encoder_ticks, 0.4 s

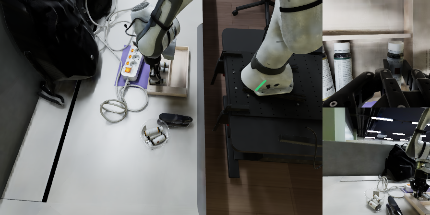R joints 2 26 -3 -135 28 146 -25, 444 16 35, -19 24 -95, 6 97 23, 23. Camera 383 585 875, 4 -45 -89, -100 -7 -1
2066,2344,2013,518,2371,3711,1759,23

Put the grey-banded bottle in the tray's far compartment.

2042,2336,2050,474,2433,3795,1700,0
